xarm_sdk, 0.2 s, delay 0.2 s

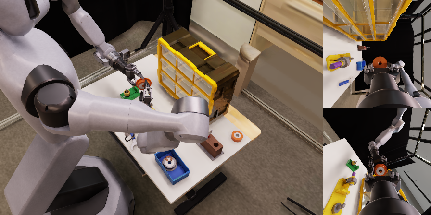R 391 -8 232, 52 86 0, 26 -16 95, 73. L 399 9 231, 9 -100 1, -1 1 100, 72. Camera -55 -728 1128, 38 50 -78, 79 -61 0
right.set_servo_cartesian([390.7, -8.1, 231.7, 90.1, -17.6, 148.8])
right.set_gripper_position(692)
left.set_servo_cartesian([399.5, 8.7, 231.3, 89.2, -0.4, 5.1])
left.set_gripper_position(678)

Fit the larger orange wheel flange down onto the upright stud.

right.set_servo_cartesian([393.5, -5.6, 232.3, 90.0, -17.3, 148.4])
right.set_gripper_position(320)
left.set_servo_cartesian([399.3, 8.5, 231.5, 89.2, -0.4, 5.0])
left.set_gripper_position(296)
